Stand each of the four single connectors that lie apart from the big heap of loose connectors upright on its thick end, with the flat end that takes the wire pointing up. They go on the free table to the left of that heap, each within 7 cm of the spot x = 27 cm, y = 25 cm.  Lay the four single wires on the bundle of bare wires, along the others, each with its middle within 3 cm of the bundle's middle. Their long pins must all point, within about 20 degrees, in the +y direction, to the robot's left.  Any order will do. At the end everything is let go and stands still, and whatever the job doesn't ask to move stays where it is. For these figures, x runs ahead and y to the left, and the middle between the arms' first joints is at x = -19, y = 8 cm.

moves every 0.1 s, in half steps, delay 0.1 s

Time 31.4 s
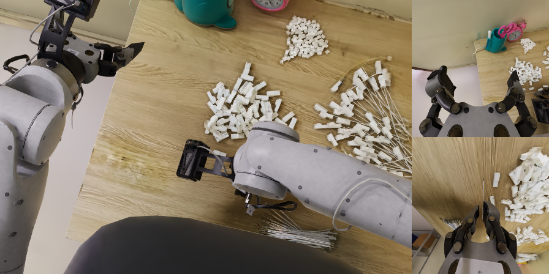C579 R516757281491600503529500596007e586664243 L461705334531559574592502460121e420699219

R493502505
R496500502
hold
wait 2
R496510502500502502500
R496520502
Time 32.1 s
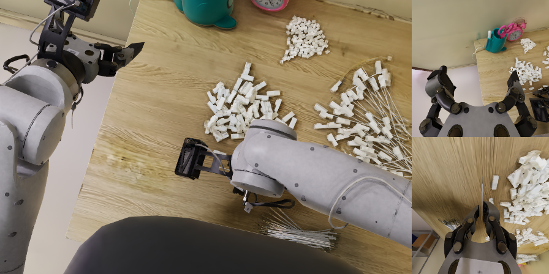C579 R515758281490599503529500596007e585665244 L461705334531559574592502460121e420699219

R500522502
R500520500
R500514498
R500510498
R500508498
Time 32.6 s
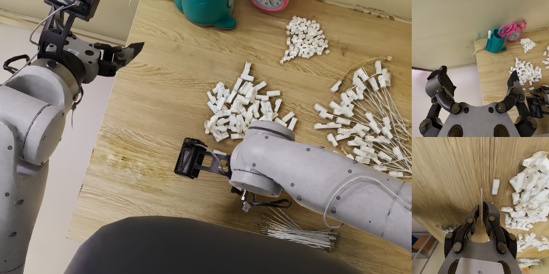C579 R515762282490599503530500595007e583666244 L461705334531559574592502460121e420699219

R500508498
R500504498500500498492
R502504498500500498492
R502504496
R502504496
